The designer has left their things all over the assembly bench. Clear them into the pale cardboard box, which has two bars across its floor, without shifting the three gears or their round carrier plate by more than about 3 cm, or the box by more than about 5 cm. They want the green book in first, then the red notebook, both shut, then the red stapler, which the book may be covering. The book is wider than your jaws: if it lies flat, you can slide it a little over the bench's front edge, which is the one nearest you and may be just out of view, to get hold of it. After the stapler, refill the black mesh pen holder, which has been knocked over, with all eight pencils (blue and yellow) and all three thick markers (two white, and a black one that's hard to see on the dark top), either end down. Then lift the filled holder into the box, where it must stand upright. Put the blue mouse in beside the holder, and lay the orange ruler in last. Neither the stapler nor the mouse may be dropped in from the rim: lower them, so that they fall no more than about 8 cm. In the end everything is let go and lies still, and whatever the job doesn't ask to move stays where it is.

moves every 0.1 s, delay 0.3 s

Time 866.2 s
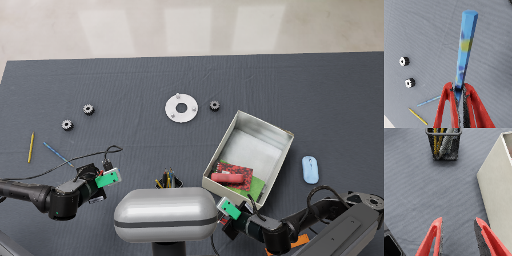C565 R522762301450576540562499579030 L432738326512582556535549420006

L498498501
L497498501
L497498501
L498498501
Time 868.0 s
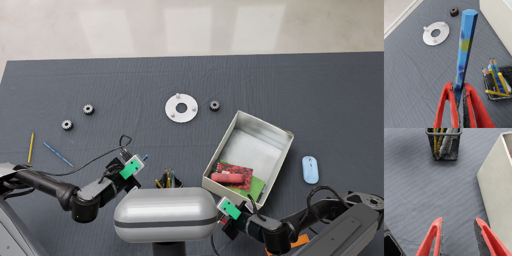C565 R522762301450576540562499579030 L461735333543562565568526431006

L526505491494499482495
L517504493496499489495
L509504496497500495495
L505502498
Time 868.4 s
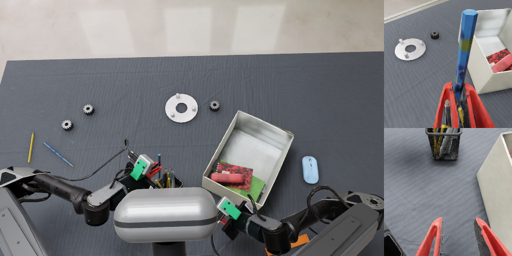C565 R522762301450576540562499579030 L475736331560548564575495434006

L502501500
hold
hold
L501507499
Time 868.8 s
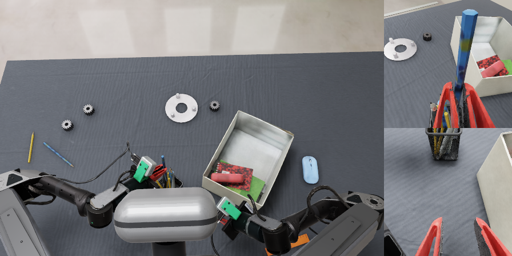C565 R522762301450576540562499579030 L478737330563546563575488435006

L501512498
L500518497
L500518497
L500519498
L500519497
